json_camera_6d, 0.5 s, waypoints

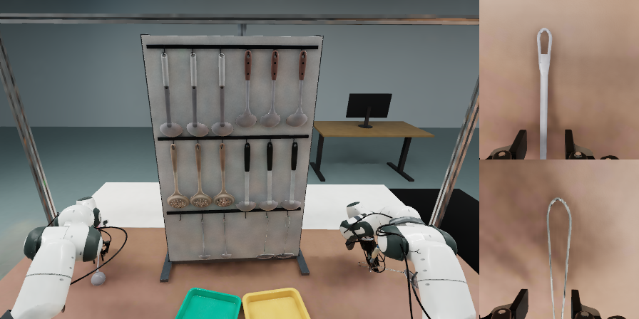R 697 549 1355, 37 93 8, 55 -29 78, 42. L -742 529 1402, 4 96 28, 90 -16 42, 37. Camera 1057, 0 -92 -38
{"right": {"position": [0.697, 0.549, 1.355], "rotation": [-0.750, 0.243, 0.616, 0.550, -0.288, 0.784], "gripper": 0.042}, "left": {"position": [-0.742, 0.529, 1.402], "rotation": [-0.444, -0.229, 0.866, 0.895, -0.159, 0.417], "gripper": 0.037}}

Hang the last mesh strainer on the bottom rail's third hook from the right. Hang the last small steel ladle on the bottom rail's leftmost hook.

{"right": {"position": [0.702, 0.552, 1.364], "rotation": [-0.741, 0.245, 0.625, 0.551, -0.311, 0.775], "gripper": 0.043}, "left": {"position": [-0.745, 0.535, 1.408], "rotation": [-0.436, -0.253, 0.864, 0.899, -0.167, 0.405], "gripper": 0.038}}
